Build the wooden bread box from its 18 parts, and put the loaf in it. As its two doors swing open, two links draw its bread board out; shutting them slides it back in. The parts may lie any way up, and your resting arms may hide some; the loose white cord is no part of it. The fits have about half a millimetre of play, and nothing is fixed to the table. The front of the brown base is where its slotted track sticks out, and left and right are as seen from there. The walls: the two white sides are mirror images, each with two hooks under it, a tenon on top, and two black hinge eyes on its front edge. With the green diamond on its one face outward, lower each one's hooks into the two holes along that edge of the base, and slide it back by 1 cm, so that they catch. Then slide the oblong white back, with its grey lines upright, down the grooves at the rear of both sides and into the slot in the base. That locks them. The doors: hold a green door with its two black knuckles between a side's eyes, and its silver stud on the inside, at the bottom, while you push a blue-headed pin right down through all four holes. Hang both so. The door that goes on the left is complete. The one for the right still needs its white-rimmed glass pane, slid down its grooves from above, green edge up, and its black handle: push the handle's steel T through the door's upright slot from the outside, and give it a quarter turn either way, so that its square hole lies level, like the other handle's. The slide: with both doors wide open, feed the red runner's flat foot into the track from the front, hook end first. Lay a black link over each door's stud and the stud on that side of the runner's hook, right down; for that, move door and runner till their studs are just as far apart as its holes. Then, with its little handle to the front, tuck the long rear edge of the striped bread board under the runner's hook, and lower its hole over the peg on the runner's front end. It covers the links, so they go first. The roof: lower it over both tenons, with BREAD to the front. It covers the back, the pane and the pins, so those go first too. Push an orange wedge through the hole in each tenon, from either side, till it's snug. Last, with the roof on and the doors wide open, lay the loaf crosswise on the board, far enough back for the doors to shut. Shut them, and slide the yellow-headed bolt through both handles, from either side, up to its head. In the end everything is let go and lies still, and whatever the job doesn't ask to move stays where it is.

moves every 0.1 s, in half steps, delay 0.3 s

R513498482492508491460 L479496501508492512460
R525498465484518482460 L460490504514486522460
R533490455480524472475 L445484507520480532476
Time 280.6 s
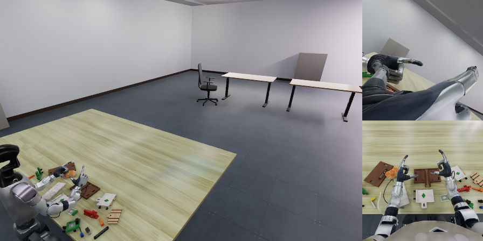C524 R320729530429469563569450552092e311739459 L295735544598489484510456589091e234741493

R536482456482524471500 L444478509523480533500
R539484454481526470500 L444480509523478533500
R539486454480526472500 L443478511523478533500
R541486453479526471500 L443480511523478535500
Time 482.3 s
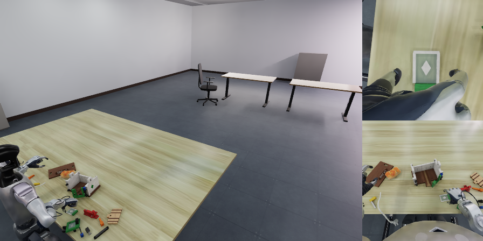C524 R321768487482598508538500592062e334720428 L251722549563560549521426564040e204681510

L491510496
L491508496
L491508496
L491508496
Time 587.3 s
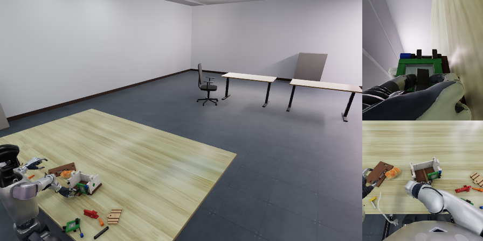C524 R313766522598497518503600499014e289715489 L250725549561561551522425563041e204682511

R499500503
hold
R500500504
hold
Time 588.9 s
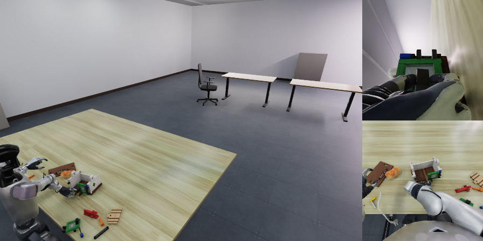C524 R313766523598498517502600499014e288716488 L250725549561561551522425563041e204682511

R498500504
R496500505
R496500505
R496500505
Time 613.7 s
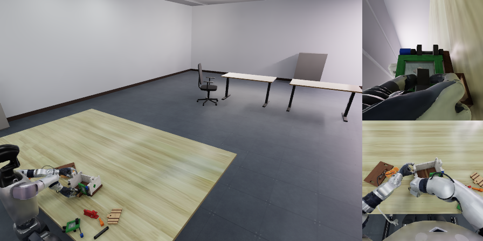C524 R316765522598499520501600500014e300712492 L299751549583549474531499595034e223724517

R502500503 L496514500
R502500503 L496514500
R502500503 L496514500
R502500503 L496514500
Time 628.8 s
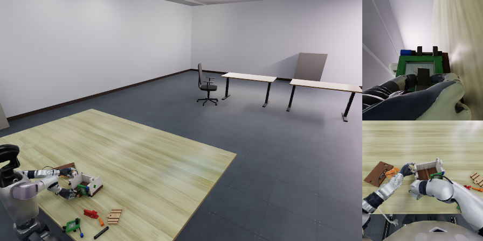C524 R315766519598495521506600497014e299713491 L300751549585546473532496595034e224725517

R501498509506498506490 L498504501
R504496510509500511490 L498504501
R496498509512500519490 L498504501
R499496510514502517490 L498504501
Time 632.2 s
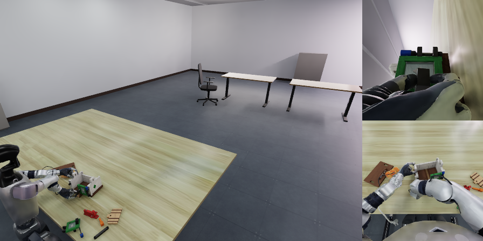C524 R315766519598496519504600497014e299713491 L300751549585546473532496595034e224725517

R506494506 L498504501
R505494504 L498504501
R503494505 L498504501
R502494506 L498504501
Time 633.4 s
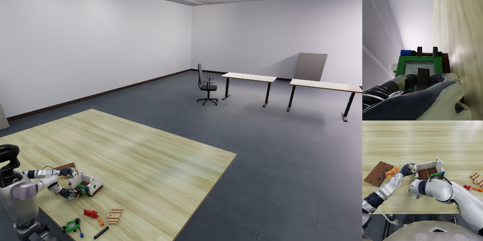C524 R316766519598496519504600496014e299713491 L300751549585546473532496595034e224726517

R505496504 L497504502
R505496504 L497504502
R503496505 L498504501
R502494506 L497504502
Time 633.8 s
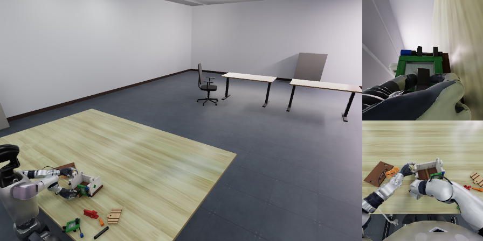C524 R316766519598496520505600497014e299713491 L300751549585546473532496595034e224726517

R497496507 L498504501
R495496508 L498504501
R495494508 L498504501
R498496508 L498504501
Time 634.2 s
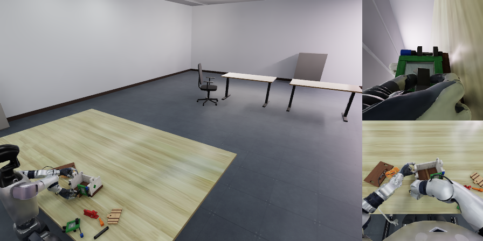C524 R316766519598496521505600497014e300713491 L300751549585546473532496595034e224726517

R497496507 L498504501
R500496507 L497504502
R503496505 L497504502
R505496504 L498504501
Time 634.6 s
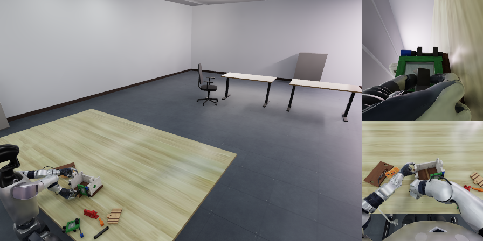C524 R316766519598496519505600496014e299713491 L300751549585546473532496595034e224726517

R505496504 L498504501
R503496505 L498504501
R503496505 L498504501
R502496506 L498504501
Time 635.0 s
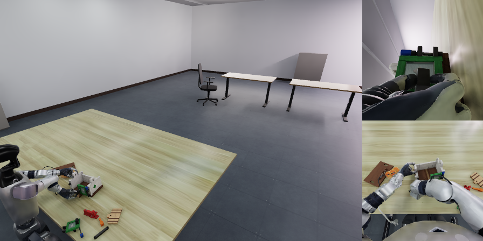C524 R316766519598496521505600497014e299713491 L300751549585546473532496595034e224726517

R497496507 L497504502
R495496508 L498504501
R495496508 L498504501
R497496507 L497504502
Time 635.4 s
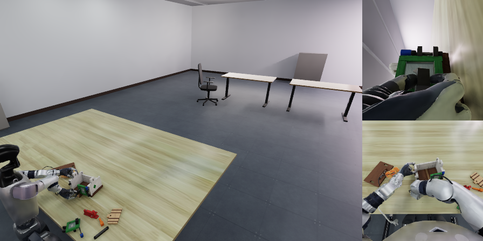C524 R316766519598496521505600497014e299713491 L300751549585546473532496595034e224726517

R497496507 L497504502
R500496507 L498504501
R503496505 L498504501
R503496505 L498504501
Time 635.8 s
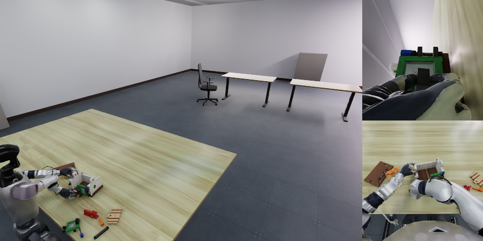C524 R316766519598496520505600497014e299713491 L300751549585546473532496595034e224726517

R499496506 L497504502
R499496506 L498504501
R499496506 L497504502
R499496506 L497504502
R499496506 L498504501
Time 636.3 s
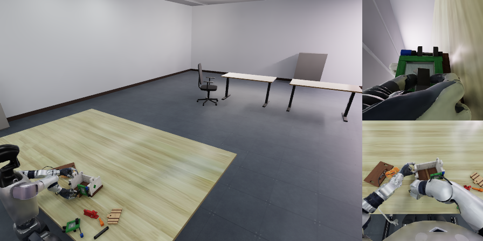C524 R316766519598496520505600497014e299713491 L300751549585546473532496595034e224726517

R499496506 L498504501
R499498506 L497504502
R500498504 L497504502
R503496505 L498504501
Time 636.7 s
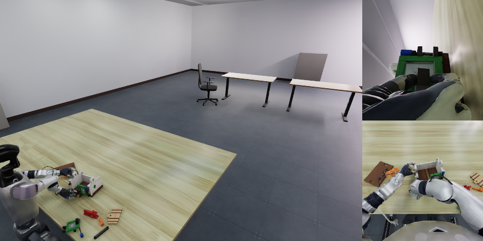C524 R316766519598496520505600497014e299713491 L300751549585546473532496595034e224726517

R503496505 L498504501
R500498504 L497504502
R500498504 L497504502
R503496505 L497504502
R502496506500504500490 L497504502
R502496506498506501490 L497504502
R503494505492504503490 L498504501
R503494505488498503490 L498504501
R505492504484490505490 L497504502
R507492503486482504490 L497504502
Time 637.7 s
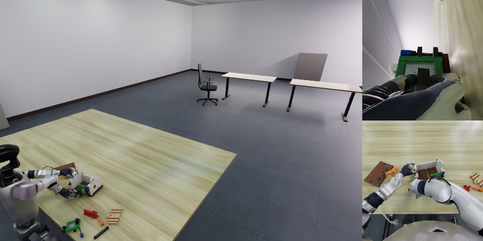C524 R316765519598498518503600494014e298713491 L300751549585546473532496595034e224726517

R504498502497476502490 L498504501
R503500501508474497490 L497504502
R500504500517480494490 L497504502
R500504500525486491490 L497504502
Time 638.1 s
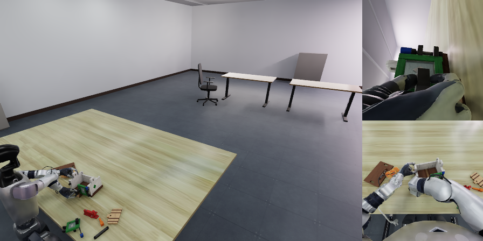C524 R316765520597502524501599487014e299711492 L300751549585546473532496595034e224726517

R499504503530496491490 L497504502
R498504504531502489490 L498504501
R498504504525512491490 L498504501
R498504504520518494490 L497504502
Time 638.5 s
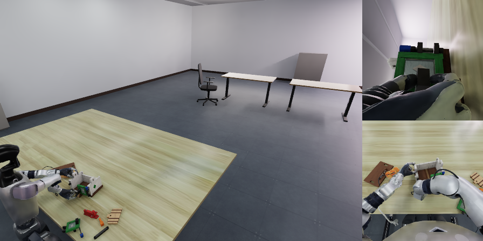C524 R317765519594497533504600497014e305711492 L300751549585546473532496595034e224726517

R497504502509524499490 L497504502
R495504503502528503490 L497504502
R497500502491526508490 L497504502
R496500500483522511490 L498504501
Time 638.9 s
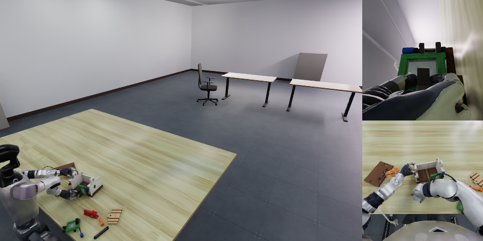C524 R316766520596487526511599510014e303714491 L300751549585546473532496595034e224726517

R496498500476512515490 L497504502
R498494501473504513490 L497504502
R497496499473494513490 L498504501
R500496500476488511490 L498504501
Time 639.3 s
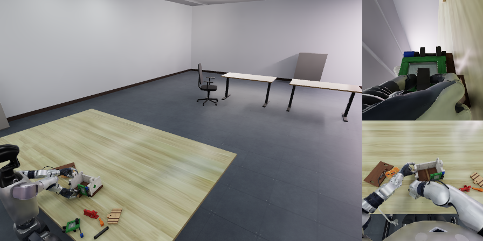C524 R316765520599491513509600503014e296715490 L300751549585546473532496595034e224726517

R501498497483480506490 L498504501
R501502494489474505490 L497504502
R494508490498474504490 L497504502
R494508490506474501490 L497504502
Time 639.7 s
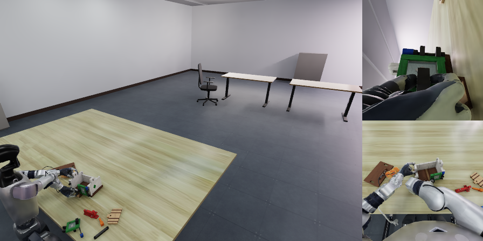C524 R317764521598499518503599489014e294713491 L300751549585546473532496595034e224726517

R493510493515480498490 L497504502
R494512494524486497490 L497504502
R495510496526498493490 L497504502
R495512496526504493490 L497504502
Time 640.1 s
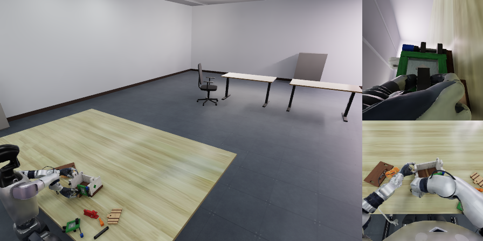C524 R317764520595499531504599491014e302710492 L300751549585546473532496595034e224726517

R495512496520514494490 L497504502
R495512496515520498490 L497504502
R495508496498524504490 L497504502
R494506494483524511490 L497504502
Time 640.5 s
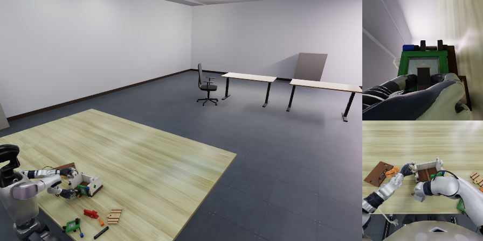C524 R317765521594489532509599507013e304712491 L300751549585546473532496595034e224726517

R493506493475516513490 L497504502
R495504492475506513490 L497504502
R496506490483502511490 L497504502
R495508492490500506490 L497504502
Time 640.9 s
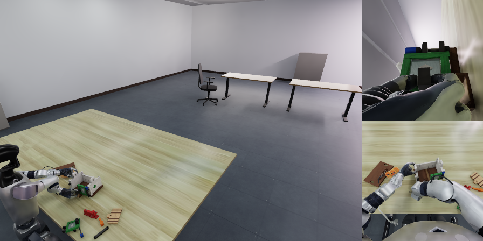C524 R317764521597488520511599506012e300714491 L300751549585546473532496595034e224726517

R496510490493502504490 L497504502
R496508490495502503490 L497504502
R495508492495500503490 L497504502
R495510492495500503490 L497504502
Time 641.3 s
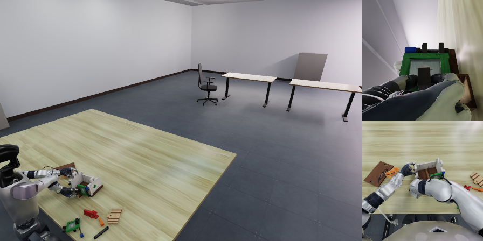C524 R317764522598492520508600501012e299713491 L300751549585546473532496595034e224726517

R496510490496502505490 L496504500
R497508492 L497504502
R496508493496500505490 L497504502
R497506495 L497504499
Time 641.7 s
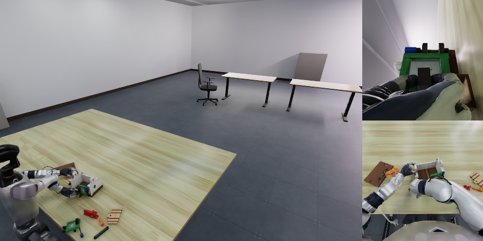C524 R317764521598492520508600501012e298713491 L300751549585545473532496595034e224726517

R497506495 L497504499
R497506495 L497504502
R495506496 L498504501
R495506496 L498504501
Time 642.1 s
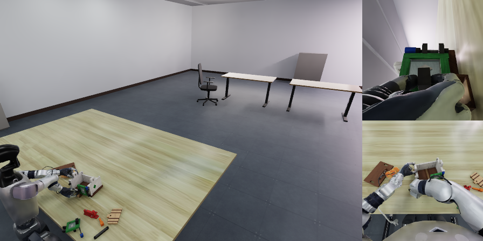C524 R317764521598492521508600501012e299713491 L300751549585545473532496595034e224726517

R498506497 L498504501
R498506497 L498504501
R497506495 L498504501
R497506495 L498504501
R497506495 L498504501
R498506497 L498504501
R498506497 L498504501
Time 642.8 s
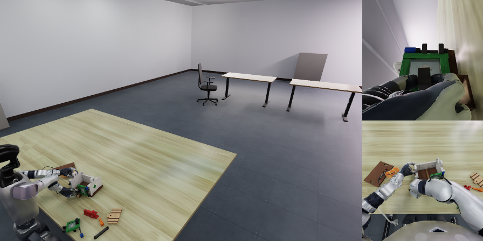C524 R317764521598492520508600500012e299713491 L300751549585545473532496595034e224726517

R500504496 L498504501
R499502498 L498504501
R498500501500500500490 L498504501
R499500503502500506490 L498504501
R499500503504500514490 L498504501
R497500502507498519490 L498504501
R496500500508498521490 L498504501
R494500499509498525490 L498504501
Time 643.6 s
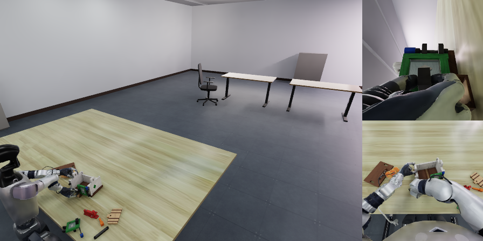C524 R317764521598494520506600500012e300712492 L300751549585545473532496595034e224726517

R494500499511500531490 L498504501
R494500502512500533490 L498504501
R494500502512498533490 L498504501
R495500503514498534490 L498504501
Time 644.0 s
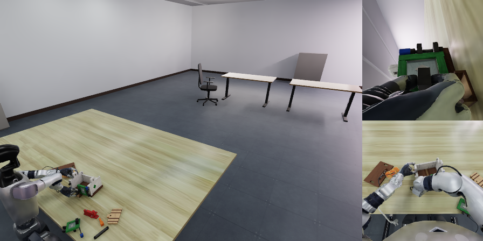C524 R317764521598508520490599506012e309708492 L300751549585545473532496595034e224726517

R494500502514498534490 L498504501
R494498502514496534490 L498504501
R492498503513496532490 L498504501
R493498504514496534490 L498504501
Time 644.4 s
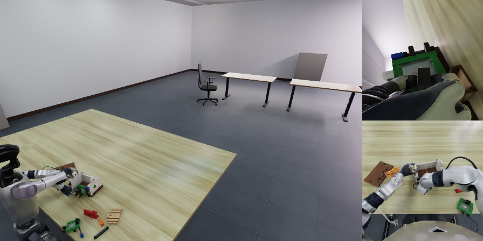C524 R317764521594526520471595513012e318705490 L300751549585545473532496595034e224726517

R492498505514498534490 L498504501
R492496505514496534490 L498504501
R492496505514496534490 L498504501
R493496504514496534490 L498504501
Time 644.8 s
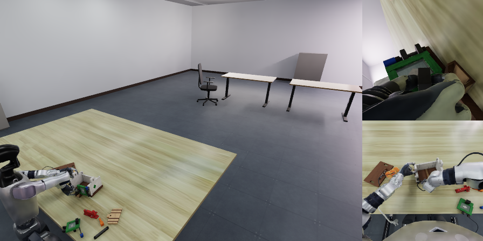C524 R317764521589540522455588518012e325703487 L300751549585545473532496595034e224726517

R492496505514496534490 L498504501
R492496505515496531490 L498504501
R492496505515496531490 L498504501
R492494505515496531490 L498504501
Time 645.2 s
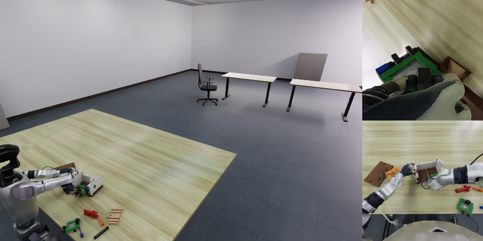C524 R317764521579556525439575525012e332702481 L300751549585545473532496595034e224726517

R490494504514496534490 L498504501
R492494505514496534490 L498504501
R492494505516496532490 L498504501
R493494504515494531490 L498504501
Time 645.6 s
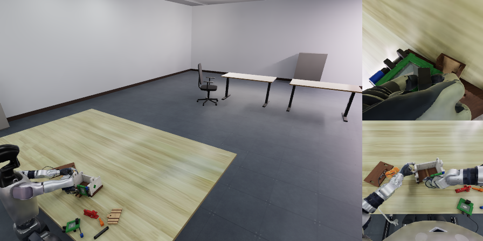C524 R317765521567568529426560530012e337703475 L300751549585545473532496595034e224726517

R493494504515494531490 L498504501
R492494505515496531490 L498504501
R494494506515498531490 L498504501
R493494504515496531490 L498504501
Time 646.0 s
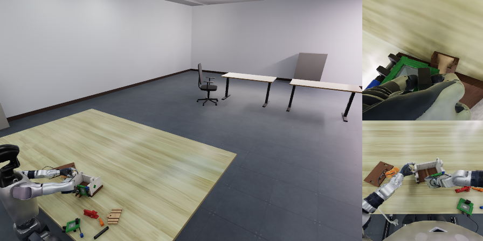C524 R317765520550579536414539534012e340704469 L300751549585545473532496595034e224726517

R493494504515496531491 L498504501
R493494504515496531491 L498504501
R493492504515496531491 L498504501
R492492505510496520491 L498504501
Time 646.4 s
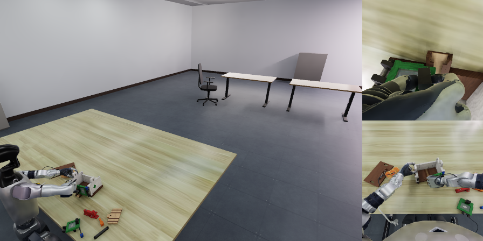C524 R318765520536584541409521536012e342706464 L300751549585545473532496595034e224726517

R492492505505496508491e499512491 L498504501
R493494504e500508496 L498504501
R494494506 L498504501
R493494504 L498504501
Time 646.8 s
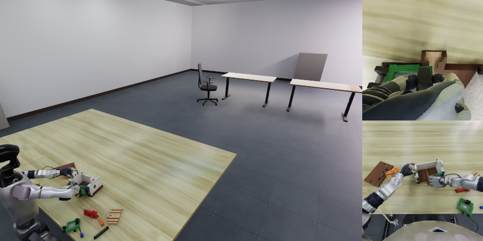C524 R318765520522586546407504538012e342708461 L300751549585545473532496595034e224726517

R495494503 L498504501
R496494505 L498504501
R496494505 L498504501
R496494505 L497504502
